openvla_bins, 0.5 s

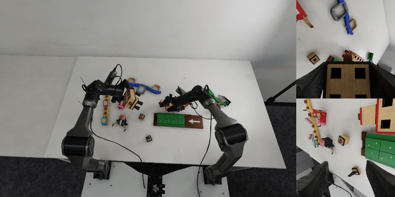R 102 51 935, -68 36 64, 73 41 55, 61. L -109 -34 901, 57 5 82, 55 -77 -33, 63. Camera 996, -1 -48 -88

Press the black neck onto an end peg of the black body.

115 135 137 146 130 93 153 86 151 119 135 95 131 56
